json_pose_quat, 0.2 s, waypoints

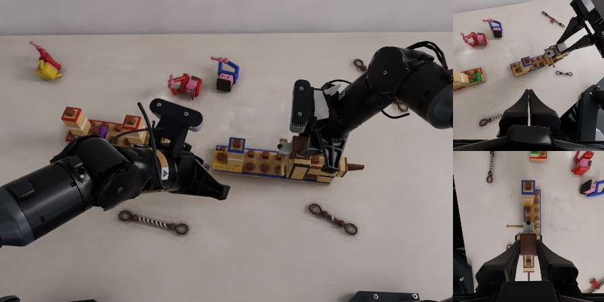R 303 -146 147, 6 33 -94, 99 -15 1, 31. L 235 43 186, 38 -43 -82, -53 -83 19, 0. Camera -4 8 698, 47 -1 -88, -2 -100 0
{"right": {"position": [0.303, -0.146, 0.147], "rotation": [0.108, -0.745, -0.645, -0.134], "gripper": 0.031}, "left": {"position": [0.235, 0.043, 0.186], "rotation": [0.166, 0.923, -0.240, 0.250], "gripper": 0.000}}

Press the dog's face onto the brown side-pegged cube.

{"right": {"position": [0.304, -0.147, 0.143], "rotation": [0.111, -0.745, -0.645, -0.131], "gripper": 0.000}, "left": {"position": [0.235, 0.043, 0.187], "rotation": [0.167, 0.923, -0.240, 0.251]}}
